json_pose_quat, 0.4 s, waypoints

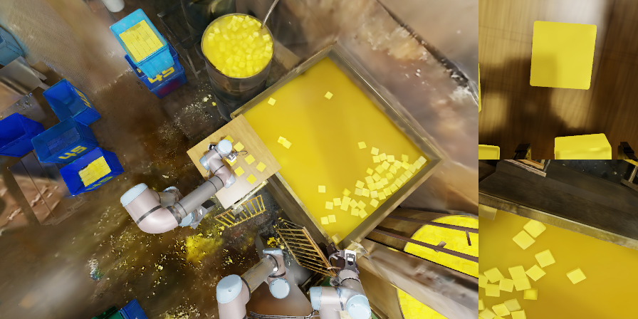R 375 -409 1071, 49 0 -87, 2 100 1, 88. L 470 402 788, -1 16 -99, -99 15 3, 66. Camera 323 160 2077, 13 9 -99, 57 -82 0
{"right": {"position": [0.375, -0.409, 1.071], "rotation": [0.253, 0.012, 0.967, 0.003], "gripper": 0.088}, "left": {"position": [0.470, 0.402, 0.788], "rotation": [0.049, -0.648, 0.758, 0.062], "gripper": 0.066}}

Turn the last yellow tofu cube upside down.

{"left": {"position": [0.461, 0.441, 0.814], "rotation": [0.237, -0.644, 0.692, 0.224], "gripper": 0.067}}
